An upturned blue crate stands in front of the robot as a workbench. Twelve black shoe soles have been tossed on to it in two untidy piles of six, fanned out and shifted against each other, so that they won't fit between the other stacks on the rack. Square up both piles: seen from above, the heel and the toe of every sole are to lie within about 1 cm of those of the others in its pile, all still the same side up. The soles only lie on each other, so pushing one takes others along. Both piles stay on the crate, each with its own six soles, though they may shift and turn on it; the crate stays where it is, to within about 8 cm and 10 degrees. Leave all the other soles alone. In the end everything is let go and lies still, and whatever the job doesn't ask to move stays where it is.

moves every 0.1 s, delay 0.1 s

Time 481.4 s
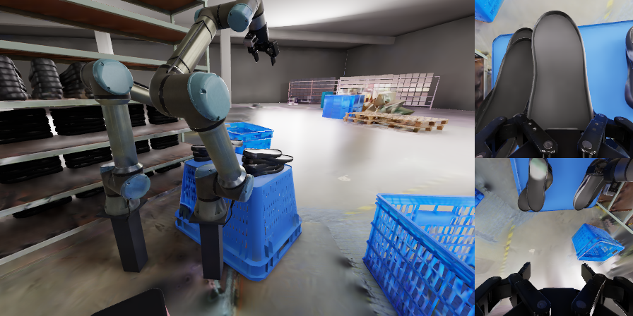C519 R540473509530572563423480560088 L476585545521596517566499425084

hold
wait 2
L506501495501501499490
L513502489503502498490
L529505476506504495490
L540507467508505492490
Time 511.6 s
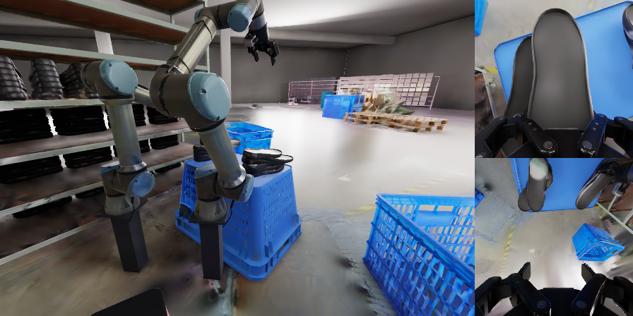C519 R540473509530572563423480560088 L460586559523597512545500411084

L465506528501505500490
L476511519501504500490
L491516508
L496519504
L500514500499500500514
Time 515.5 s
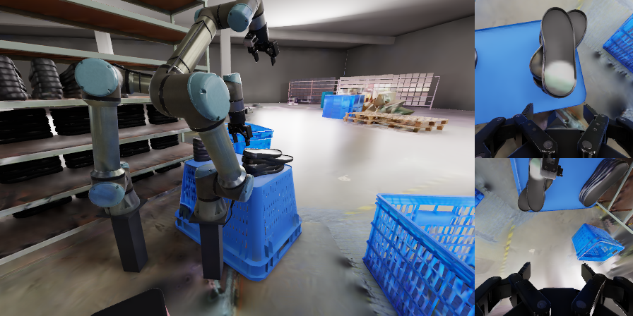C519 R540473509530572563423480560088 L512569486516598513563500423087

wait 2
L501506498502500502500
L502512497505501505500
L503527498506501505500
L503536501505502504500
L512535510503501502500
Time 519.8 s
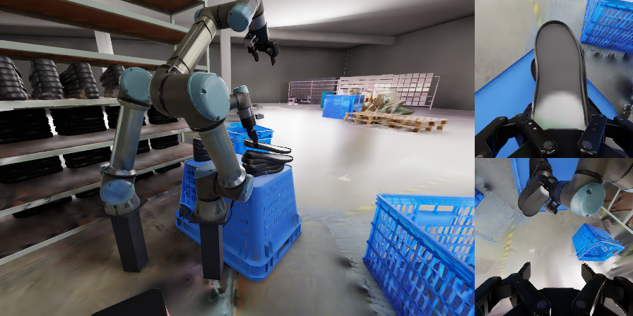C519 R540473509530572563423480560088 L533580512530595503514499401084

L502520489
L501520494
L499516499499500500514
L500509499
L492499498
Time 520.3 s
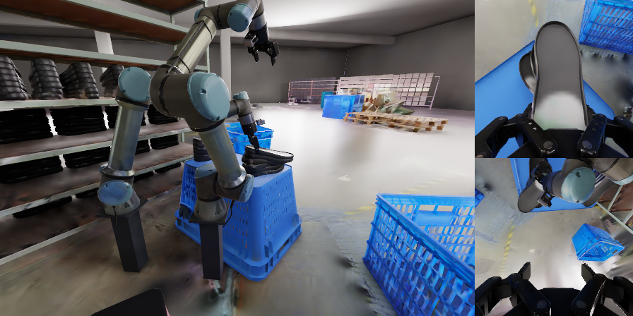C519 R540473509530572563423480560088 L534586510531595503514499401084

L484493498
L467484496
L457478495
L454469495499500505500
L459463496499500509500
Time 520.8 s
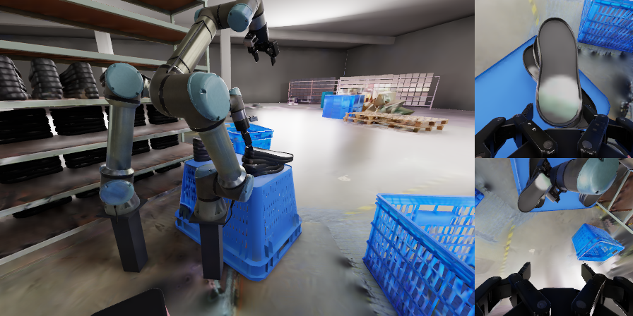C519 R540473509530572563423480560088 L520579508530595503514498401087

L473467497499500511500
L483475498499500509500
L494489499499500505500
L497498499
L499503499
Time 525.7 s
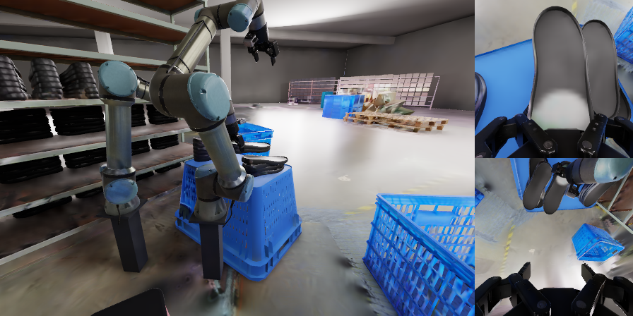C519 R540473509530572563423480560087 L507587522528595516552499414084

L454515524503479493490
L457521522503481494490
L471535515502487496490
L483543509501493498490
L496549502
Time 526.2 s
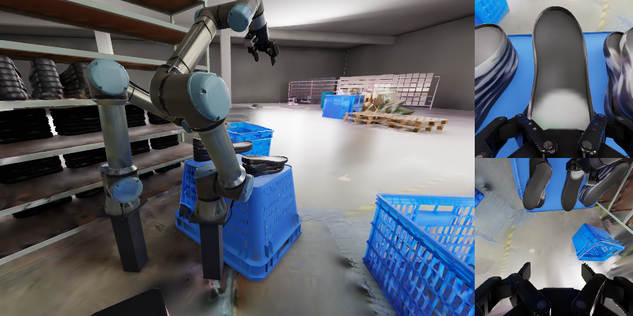C519 R540473509530572563423480560087 L491598531531591528571497430084

L497550501
L500540499
L499531499
L500516499500500500514
L499510499
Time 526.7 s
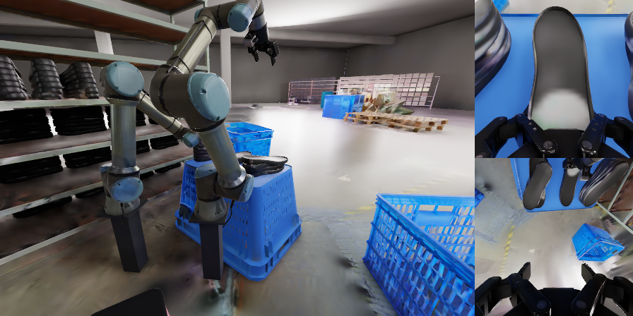C519 R540473509530572563423480560087 L490614532531591528572497430084

L494497494
L487492488
L476481477
L469474470
L474464468499502501500
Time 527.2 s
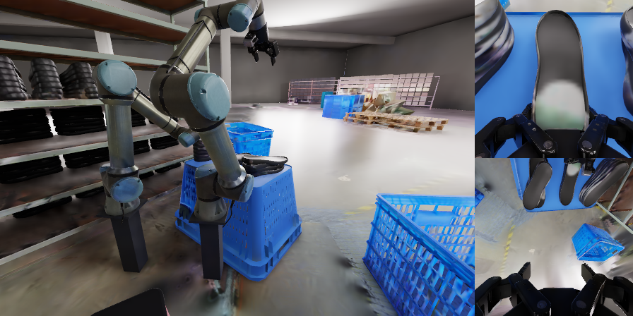C519 R540473509530572563423480560087 L483607525532591528572497430087

L483460470499504502500
L507454473499509503500
L523450475499513504500
L542460472498518506500
L547473468497521507500
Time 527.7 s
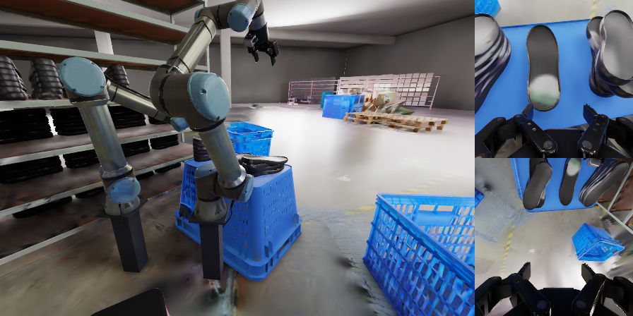C519 R540473509530572563423480560087 L490585511531593521558499418087

L551489466496522508500
L549493467497522508500
L537498474498517506500
L525499481498512504500
L511502491499505502500
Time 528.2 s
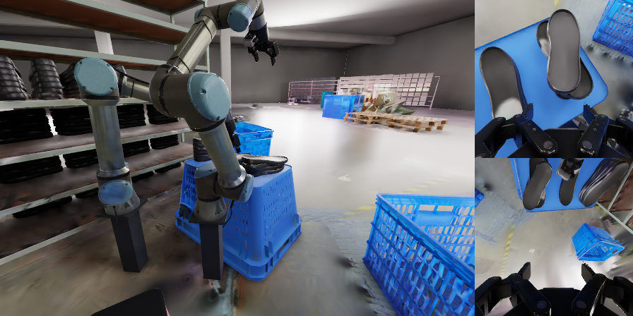C519 R540473509530572563423480560087 L507581500527596509534500406087

L505503496
L499504499
L499504499
L499504499
L500503500
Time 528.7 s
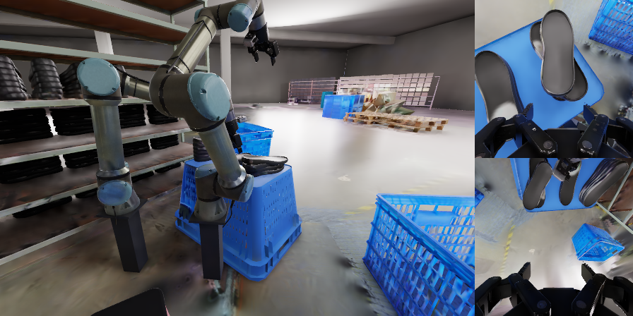C519 R540473509530572563423480560087 L508581499527596509533500405087

L499501500
L499501499
hold
hold
hold
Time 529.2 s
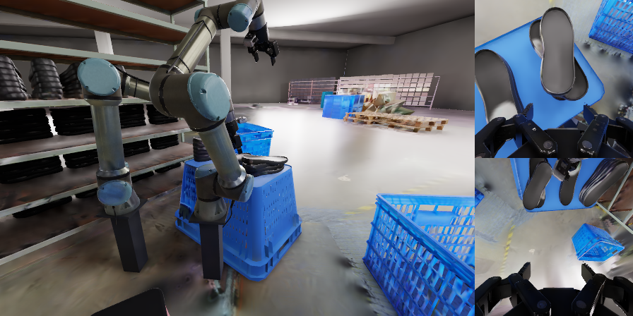C519 R540473509530572563423480560087 L508582499526596509533500405087

hold
L502507501497500500500
L503514502495499499500
L505530502494499499500
L506539501496499499500
L518535505
L528525509
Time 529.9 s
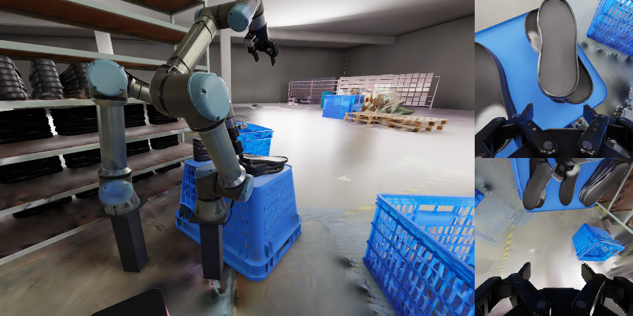C519 R540473509530572563423480560087 L512595500527596503534494406087

L535513511
L534509510
L529505509
L524505507
L519504506
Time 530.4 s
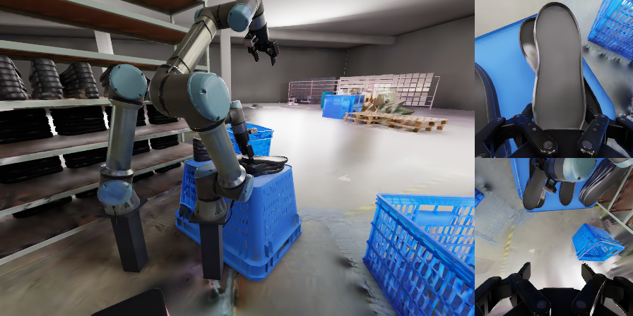C519 R540473509530572563423480560087 L526598504527596503534494406087

L518504506
L511503504500500501481
L505502501500500501481
L499493500500499501462
L498485500500498500464
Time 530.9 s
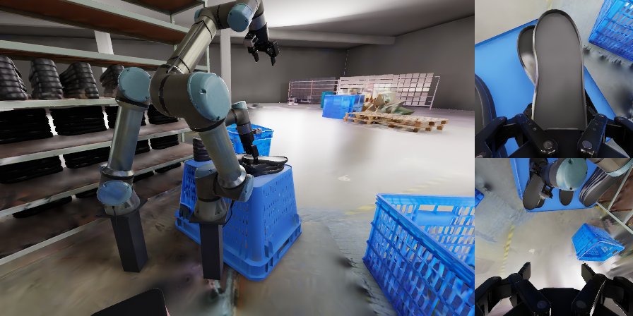C519 R540473509530572563423480560087 L529597506526596503534494406084

L490478503501491500465
L484477505503485499465
L473486508504476500490
L468495510505472500490
L473500509504475500490
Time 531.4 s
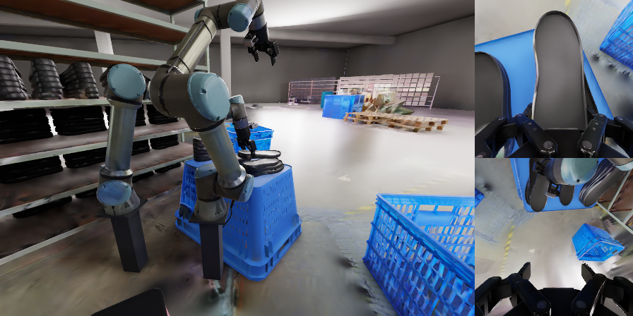C519 R540473509530572563423480560087 L520591508524596514558498419084

L481499506503483499490
L492499503501492499490
L496499501501497499490
hold
hold
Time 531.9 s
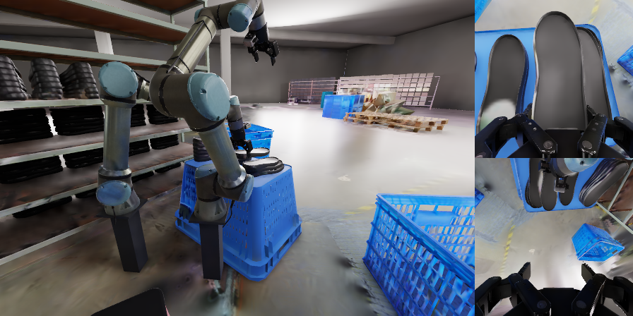C519 R540473509530572563423480560087 L515591510522595521570499428084

hold
hold
L507499495
L513499490499500500490
L525501478498500500490
L532504471496500500490
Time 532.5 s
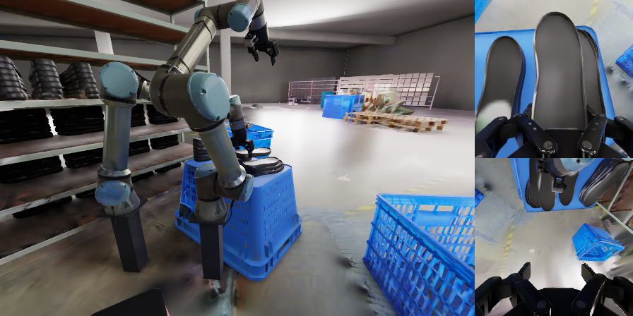C519 R540473509530572563423480560087 L519590507522595520570499428084

L530508473497501500490
L521512482
L509517492
L504519497
L500514500500500500514
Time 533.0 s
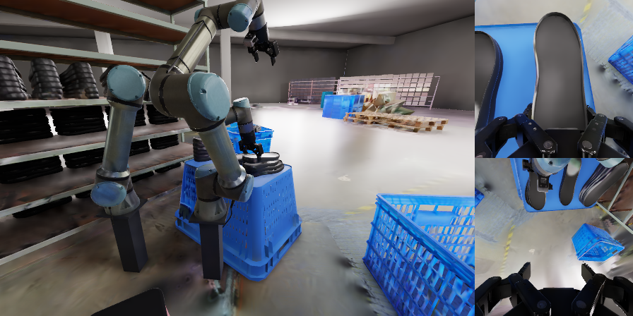C519 R540473509530572563423480560087 L528596498523596517569497428084

L500508500
L495498495
L489494490
L477485480
L469478474
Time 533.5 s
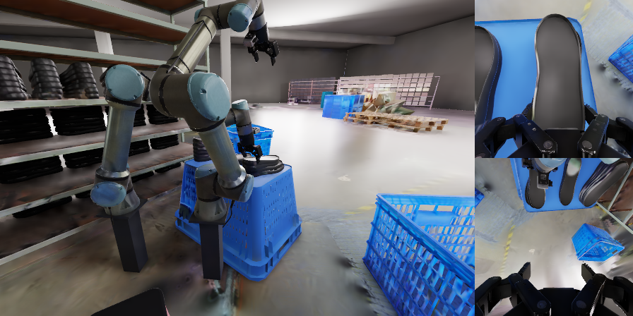C519 R540473509530572563423480560087 L525594495523596517569496428087

L466470471499500502500
L468466472498500503500
L477470480498500504500
L485476487499500503500
L494488495
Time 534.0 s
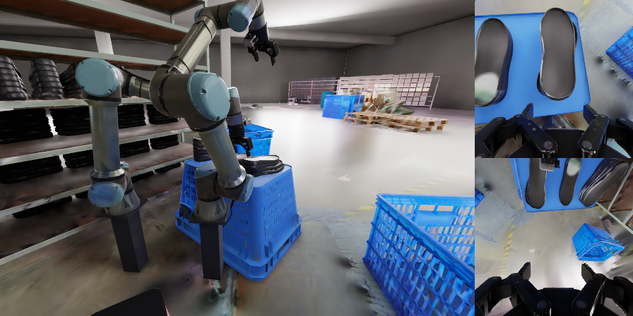C519 R540473509530572563423480560087 L512581485519597515569498428087

L497495498
hold
hold
L500511500
L500521500500500499500
L501538500501501498500
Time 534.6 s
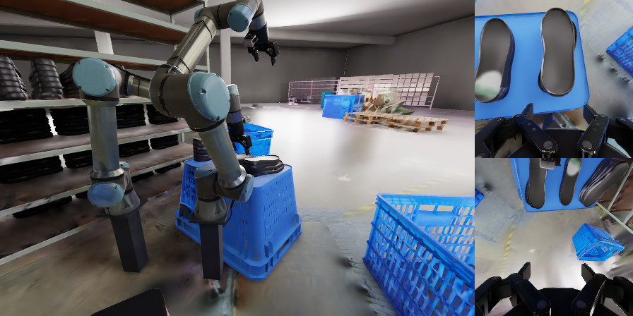C519 R540473509530572563423480560087 L512582484519597516569498428087

L501548500501501497500
L509549506
L516543513501500498500
L525527522
L528516526
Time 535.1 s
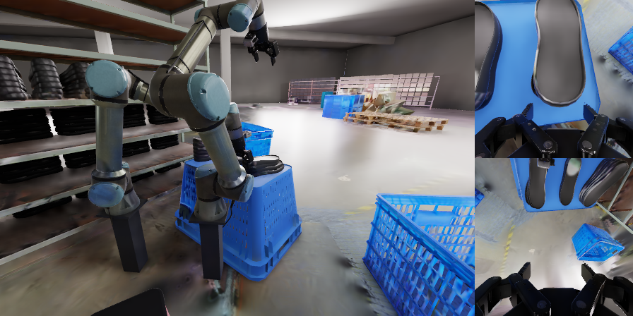C519 R540473509530572563423480560087 L517601488523596517568497427087

L527506524
L522506520
L517504516
L516504515
L509503508500500501481
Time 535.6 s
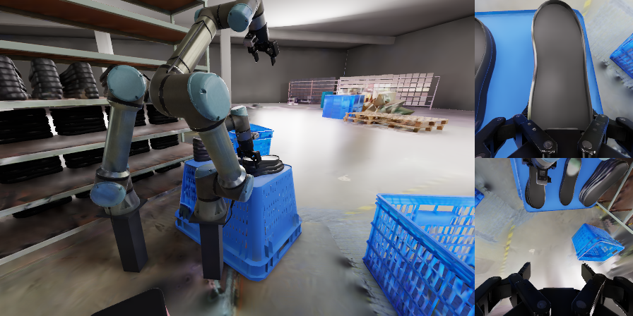C519 R540473509530572563423480560087 L527602497523596517568497427087

L504502504500500501481
L498493502500500501462
L496485504500500500464
L485481513502500499465
L476481522503499498465
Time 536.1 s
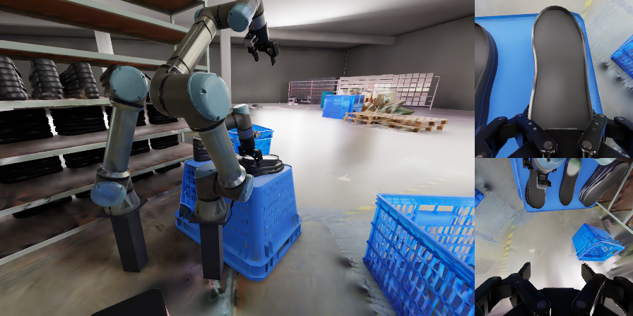C519 R540473509530572563423480560087 L526598499523596518568497427084

L462491534504499498490
L456497540505498497490
L463502533504499498490
L474500523503499498490
L489500511
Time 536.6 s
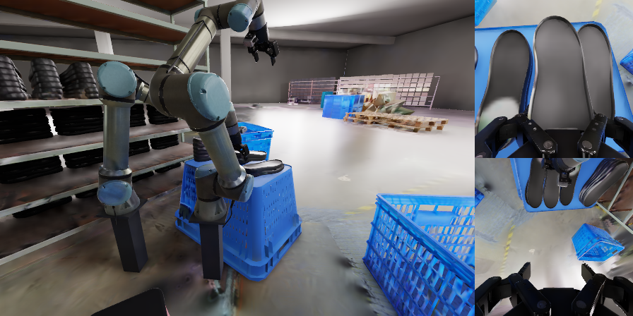C519 R540473509530572563423480560087 L510597513525594524570500428084

L495499505
hold
hold
L497500503504500498490
L493502506507500496490
L477502516509500495490
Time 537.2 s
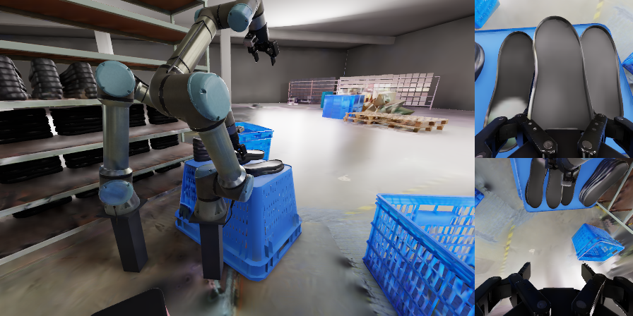C519 R540473509530572563423480560087 L508597515528592528570501428084

L465500525507499496490
L456499534504499498490
L456499535501499499490
L468506526
L480512516
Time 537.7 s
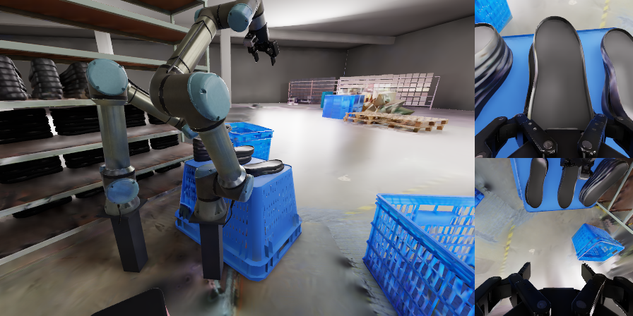C519 R540473509530572563423480560087 L490598528531589534571503429084

L493518506
L496519503
L500513500500499500514
L499508500
L493500494
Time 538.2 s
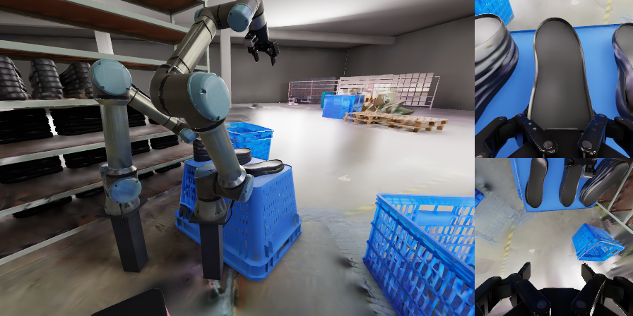C519 R540473509530572563423480560087 L489603530531589535571502430085

L487494488
L477482477
L470475470
L476474465500501501500
L487478465499502501500
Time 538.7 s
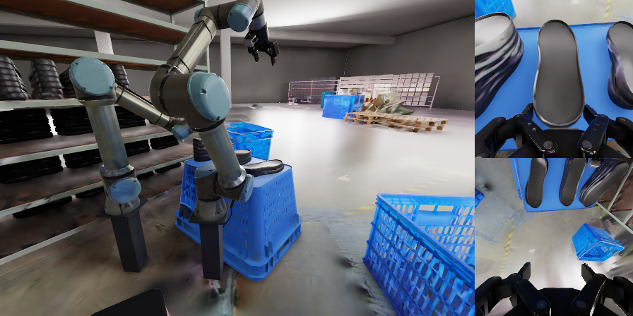C519 R540473509530572563423480560087 L479595520531589534571503430087

L516486462497504502500
L536491460496505502500
L553500455496506504500
L553505454496506504500
L553509455495507504500
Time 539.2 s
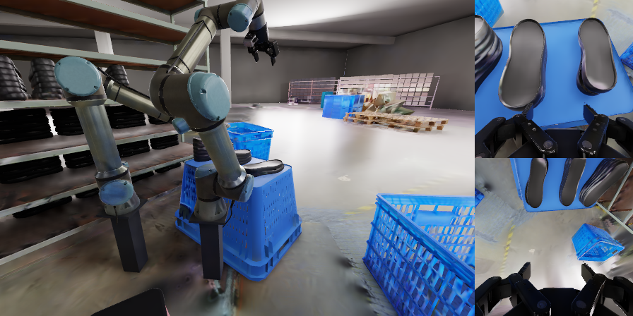C519 R540473509530572563423480560087 L494591501529592527565502424087

L550511458495507503500
L537510468496505503500
L526508477498503502500
L512505490
L505503496
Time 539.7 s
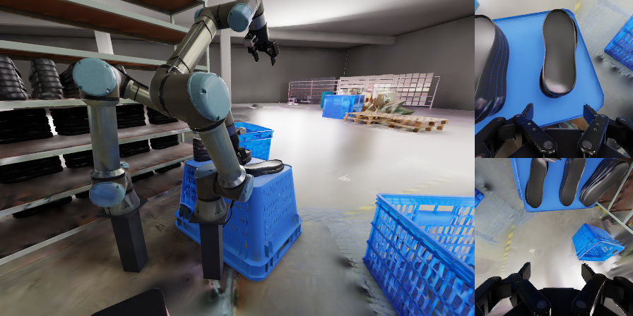C519 R540473509530572563423480560087 L510594487528594520559500420087

hold
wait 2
L501509503499500501500
L502517505499501501500
L505530507
L506538507
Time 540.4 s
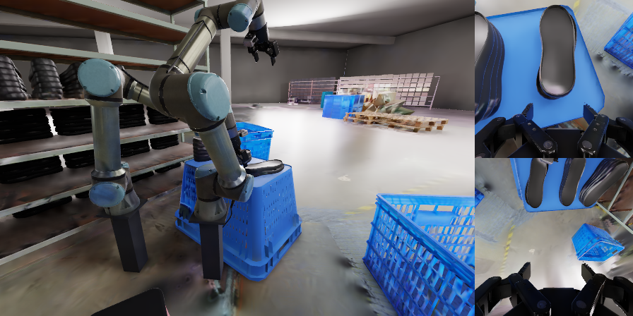C519 R540473509530572563423480560087 L511599488527594520559500419087

L516533513
L525522517
L531510521
L529507520
L524504517
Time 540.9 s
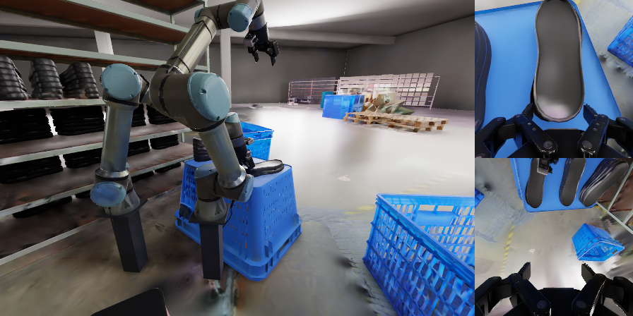C519 R540473509530572563423480560087 L522608496527594520559500419087

L520504514
L516503511
L515503511
L509502506499500500481
L504501503499500500481
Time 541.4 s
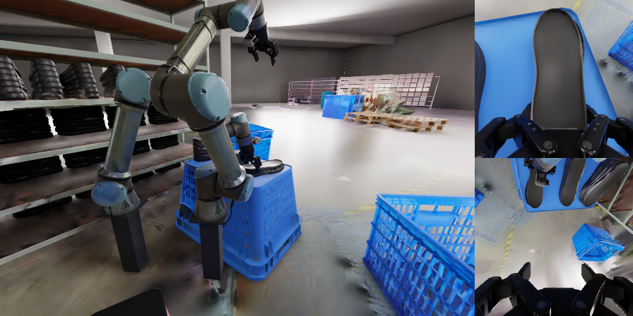C519 R540473509530572563423480560087 L530609501528594519559499419086

L499494501499501501462
L498486502500501501464
L494479509501503500465
L490477515501504498465
L482485526501508497490
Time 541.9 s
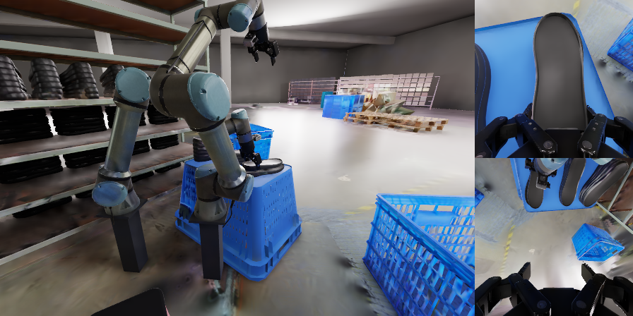C519 R540473509530572563423480560087 L528603504528594519556500417084

L477494533502510497490
L480500531502510498490
L486500522502507499490
L493499510500503499490
L497499504
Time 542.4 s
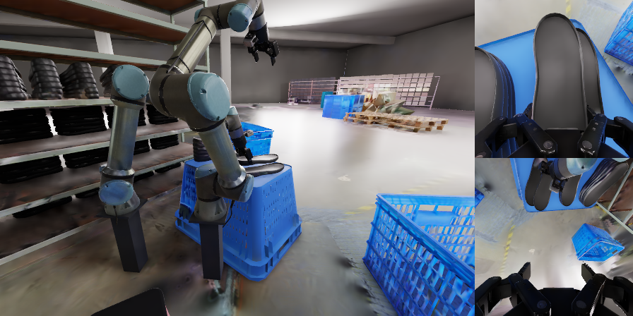C519 R540473509530572563423480560087 L520602515532593517545500411084

hold
hold
hold
L504499494
L508500487
L516501474501500499490
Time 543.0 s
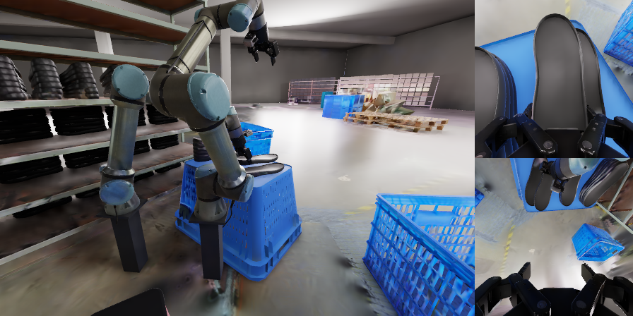C519 R540473509530572563423480560087 L521601513533593517546499411084

L520504466
L518510470
L512515481501501499490
L505520493
L502520496
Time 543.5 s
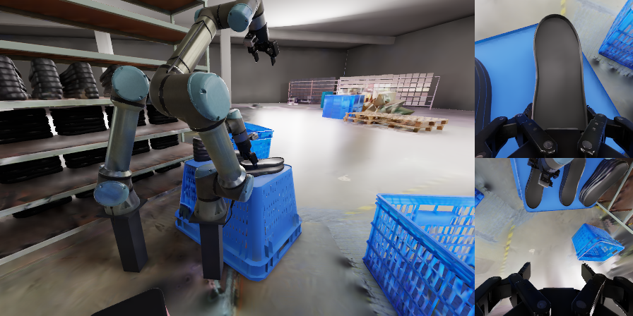C519 R540473509530572563423480560087 L528606502535592518545500411084

L500514499500500501514
L500507499
L492498496
L484493492
L467485485
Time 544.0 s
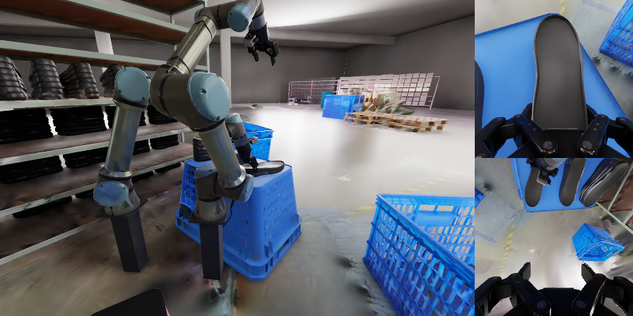C519 R540473509530572563423480560087 L524607500534592518545501411087

L458480481
L454466487499497501500
L457456497498495501500
L455451512498492503500
L452453519497491503500
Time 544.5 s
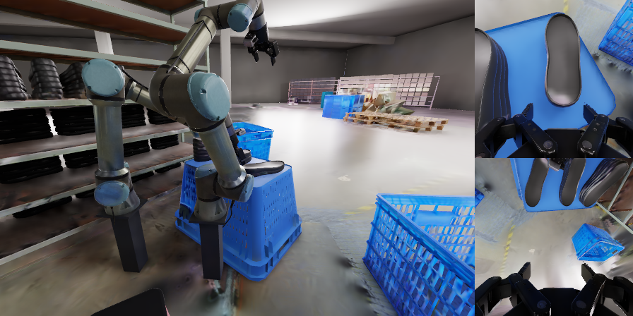C519 R540473509530572563423480560087 L504590499531593518551500414087

L446466527497488505500
L442477530496487504500
L440490530496486505500
L441492529496487505500
L455495521497490504500
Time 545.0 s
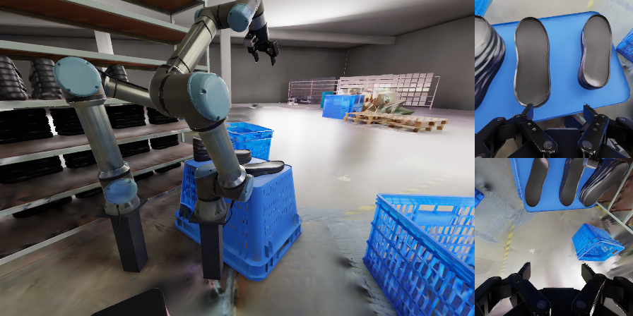C519 R540473509530572563423480560087 L480582511521596518566499425087

L468496515498493503500
L485499506499497501500
L494500503
hold
hold
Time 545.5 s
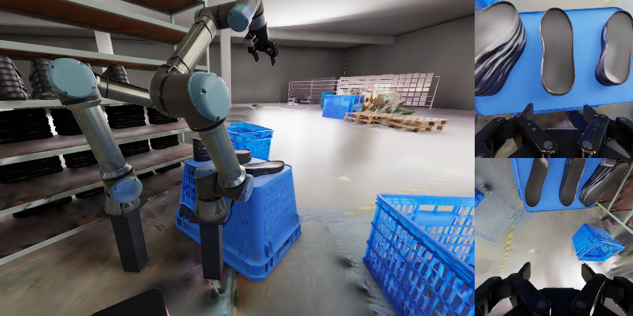C519 R540473509530572563423480560087 L472581515518597518570500429087

hold
L501510500
L501520500500499499500
L502538500500499498500
L502548500500499497500
L510548507501499497500
